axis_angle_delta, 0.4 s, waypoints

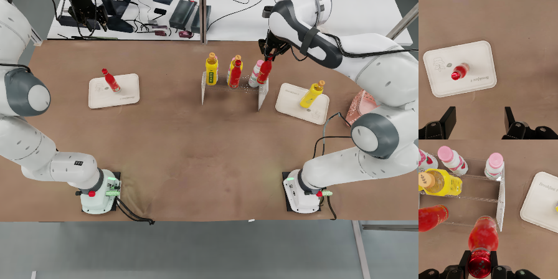R 464 -295 427, -1 -1 -100, 1 -100 1, 28. L 585 449 456, -1 -6 -100, -1 -100 6, 61. Camera -201 -21 1158, 36 -2 -93, 0 -100 2

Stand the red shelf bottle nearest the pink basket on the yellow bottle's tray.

right position: -5.3 -10.9 -1.2; rotation: 0.41 -0.61 0.68 1.2; gripper: 0.0
left position: -1.1 -15.2 -2.6; rotation: -0.18 -0.76 -0.62 15.3; gripper: 6.1
